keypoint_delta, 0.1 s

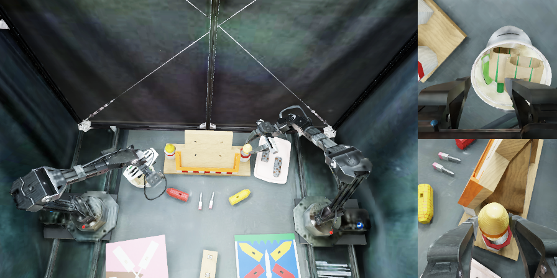R 199 1109 492, -79 54 -29, -34 1 94, 36. L -234 1157 415, 7 99 13, -71 14 -69, 42. Camera 1244, 2 90 43, 100 -3 0

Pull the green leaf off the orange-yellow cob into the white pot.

R504497505484498539509497471 L499505498493499495500501501
